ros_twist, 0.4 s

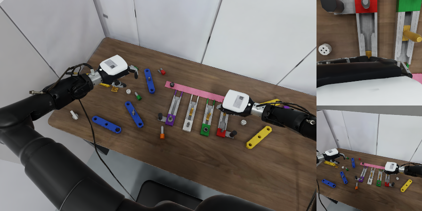R 488 -90 29, 1 0 -100, 4 100 0, 0, tips -41 149 161, -40 162 160, -39 122 101, -55 121 97, -76 122 92. L 447 353 134, 13 -34 -93, 73 -60 32, 47, tips 31 123 178, 29 188 176, 27 120 107, 46 120 106, 67 124 106. Camera 56 99 807, 42 13 -90, 31 -95 0

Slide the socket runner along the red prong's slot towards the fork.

right_twist: {linear: {x: -0.012, y: -0.005, z: 0.018}, angular: {x: 0.01, y: 0.01, z: 0.00}}
right_gripper: {position: 0.000}
right_thumb: {thumb_x: 0.000, thumb_y: 0.000, thumb_z: 0.000}
right_index: {index_x: 0.000, index_y: 0.000, index_z: 0.000}
right_middle: {middle_x: 0.000, middle_y: 0.000, middle_z: 0.000}
right_ring: {ring_x: 0.000, ring_y: 0.000, ring_z: 0.000}
right_little: {little_x: 0.000, little_y: 0.000, little_z: 0.000}
left_twist: {linear: {x: 0.000, y: 0.000, z: 0.000}, angular: {x: 0.00, y: 0.00, z: 0.00}}
left_gripper: {position: 0.045}
left_thumb: {thumb_x: 0.000, thumb_y: 0.000, thumb_z: 0.000}
left_index: {index_x: 0.000, index_y: 0.000, index_z: 0.000}
left_middle: {middle_x: 0.000, middle_y: 0.000, middle_z: 0.000}
left_ring: {ring_x: 0.000, ring_y: 0.000, ring_z: 0.000}
left_little: {little_x: 0.000, little_y: 0.000, little_z: 0.000}
